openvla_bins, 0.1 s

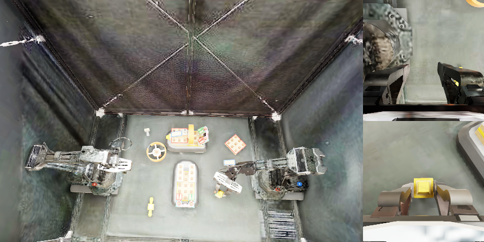R 212 390 1107, -28 77 58, -85 -48 23, 30. L -305 250 1023, 1 44 90, 100 2 -3, 45. Camera 1228, 0 -44 -90

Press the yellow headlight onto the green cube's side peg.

128 128 128 128 128 128 0 128 128 128 128 128 128 221
